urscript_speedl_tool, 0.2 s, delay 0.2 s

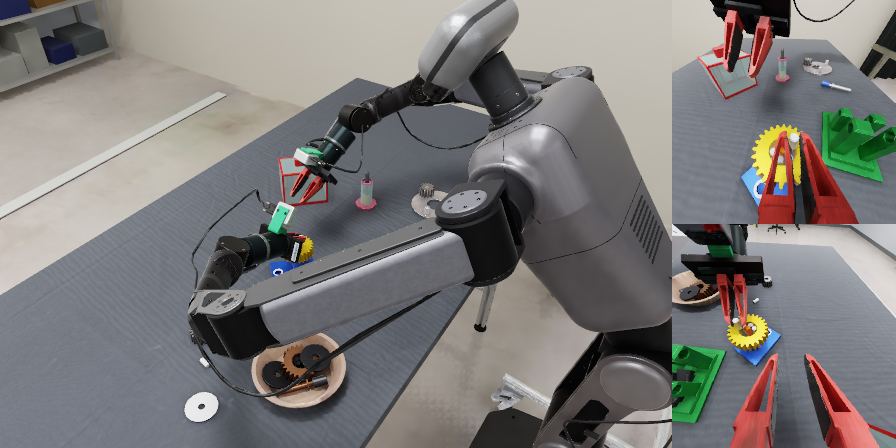R -86 751 1051, -60 58 -55, -72 -9 69, 29. L -85 785 927, 52 42 75, 82 0 -57, 9. Camera 906, 0 63 78, 100 0 0

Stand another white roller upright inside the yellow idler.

speedl(in_tool([0.000, 0.000, 0.000, 0.00, 0.00, 0.00]), a=5) # right
rq_move(171) # right
speedl(in_tool([-0.001, -0.003, 0.005, 0.00, 0.06, -0.01]), a=5) # left
rq_move(255) # left
